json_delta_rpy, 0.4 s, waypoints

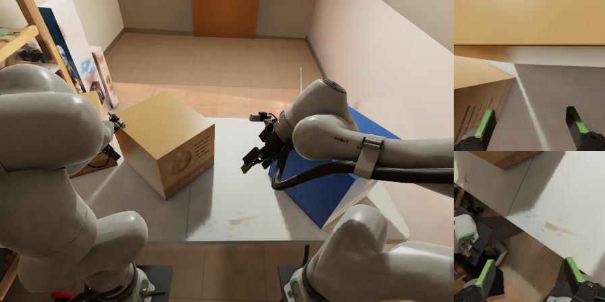R 271 -96 314, 0 44 -90, 51 -77 -38, 91. L 457 446 182, 40 -4 -92, -61 -76 -23, 90. Camera -230 22 919, 69 -4 -72, -1 -100 5

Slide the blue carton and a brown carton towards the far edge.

{"right": {"position": {"x": -58.6, "y": -94.1, "z": 31.8}, "rotation": {"roll": 4.1, "pitch": 5.9, "yaw": -4.4}}, "left": {"position": {"x": 22.1, "y": -22.2, "z": -17.8}, "rotation": {"roll": 0.8, "pitch": -7.2, "yaw": -6.6}, "grip": 0.99}}
